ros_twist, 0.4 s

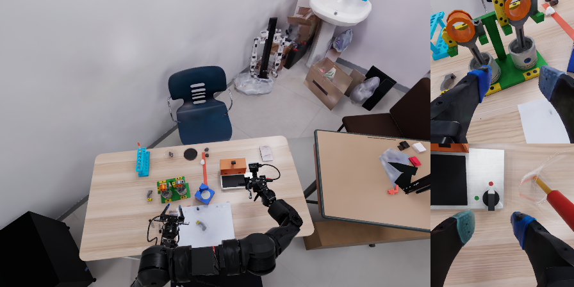R 361 -260 105, 40 -11 -91, -3 -99 11, 36. L 278 160 118, 96 -12 -25, -18 -95 -25, 46. Camera -42 -37 1251, 50 -3 -87, -11 -99 -2

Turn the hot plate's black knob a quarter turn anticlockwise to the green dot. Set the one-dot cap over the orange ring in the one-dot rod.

right_twist: {linear: {x: -0.001, y: 0.012, z: -0.033}, angular: {x: -0.01, y: -0.02, z: -0.01}}
right_gripper: {position: 0.036}
left_twist: {linear: {x: -0.051, y: -0.069, z: -0.034}, angular: {x: 0.19, y: 0.60, z: -0.27}}
left_gripper: {position: 0.046}
